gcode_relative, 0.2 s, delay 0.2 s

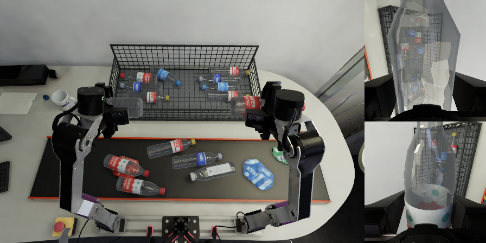R 351 -245 490, 82 1 -58, -58 -1 -82, 65. L 352 223 474, 78 -1 -62, 62 0 78, 68. Camera 2 2 1048, 45 0 -90, 1 -100 1

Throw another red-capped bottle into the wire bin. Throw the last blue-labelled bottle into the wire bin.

T1 G91 G1 X0.4 Y5.0 Z-8.9 A0.0 B1.2 C0.1 S75.6
T2 G91 G1 X-0.2 Y1.1 Z-8.6 A0.3 B0.8 C-0.1 S72.8
